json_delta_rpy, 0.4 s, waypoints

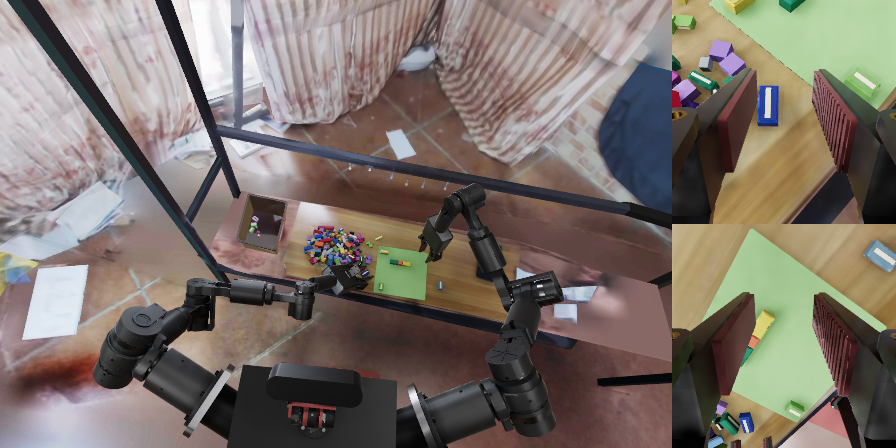R 513 -316 113, 1 0 -100, -87 -50 -1, 38. L 443 -112 46, 44 -54 -71, -78 -63 -1, 36. Camera -89 -27 1435, 46 3 -89, 10 -99 2

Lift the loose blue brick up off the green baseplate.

{"right": {"position": {"x": 0.0, "y": 0.1, "z": 0.1}, "grip": 0.46}, "left": {"position": {"x": 2.1, "y": -0.3, "z": -1.8}, "rotation": {"roll": 0.0, "pitch": 0.1, "yaw": 0.0}, "grip": 0.34}}
